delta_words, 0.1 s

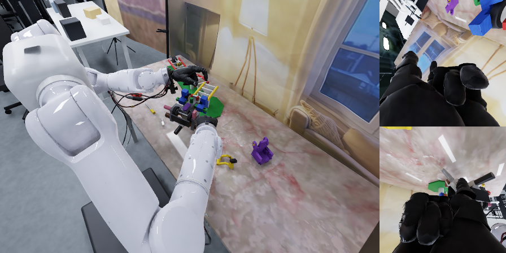R 35 621 531, -52 79 33, -57 -3 -82, 9, tips -7 -140 175, -8 -163 177, -18 -134 104, -4 -136 98, 14 -135 95. L 50 448 652, 62 -15 -77, 77 -6 63, 37, tips 4 129 197, 7 177 185, 1 131 108, 14 131 99, 30 132 94. Camera 773, 0 75 66, 100 0 0

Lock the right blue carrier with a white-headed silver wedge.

R right 14 up 19 away 15 tipaway 4 tipleft 5 close 9t500500500l500500500 L right 8 down 25 near 26 tipnear 2 cw 3 tipright 3 open 2t500500500i500500500
